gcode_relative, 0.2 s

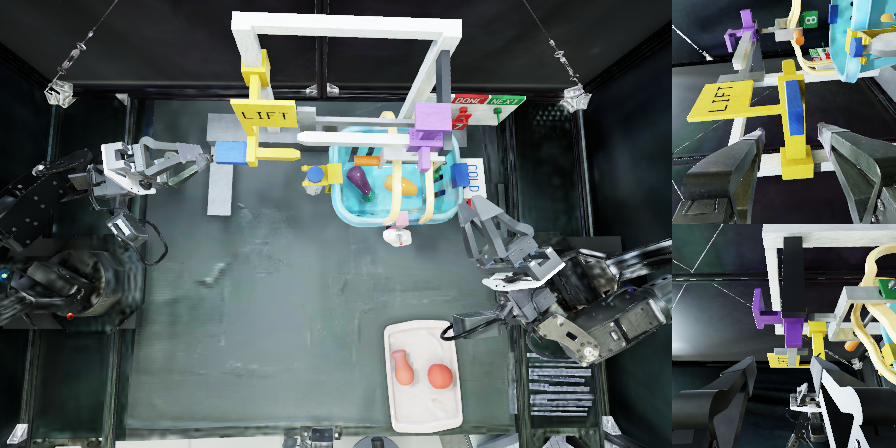R 88 -199 386, 79 62 3, 2 3 -100, 43. L 183 188 309, 14 -99 1, 5 0 -100, 43. Camera 1 -1 899, 14 -3 -99, 0 -100 3

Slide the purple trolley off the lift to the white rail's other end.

T1 G91 G1 X0.7 Y-0.2 Z0.1 A0.0 B0.0 C0.0 S44.0
T2 G91 G1 X-1.0 Y6.0 Z0.3 A0.0 B0.0 C0.0 S44.1
